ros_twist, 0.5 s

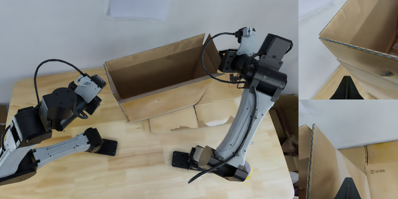R 324 -218 394, 70 41 -59, 30 -91 -29, 0. L 154 167 379, 85 -30 -43, -45 -84 -31, 0. Camera -99 -40 970, 36 6 -93, 16 -99 0

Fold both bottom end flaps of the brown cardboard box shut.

right_twist: {linear: {x: -0.005, y: 0.042, z: -0.001}, angular: {x: -0.12, y: 0.10, z: 0.02}}
right_gripper: {position: 0.000}
left_twist: {linear: {x: 0.021, y: -0.020, z: 0.003}, angular: {x: -0.02, y: -0.02, z: -0.15}}
left_gripper: {position: 0.000}
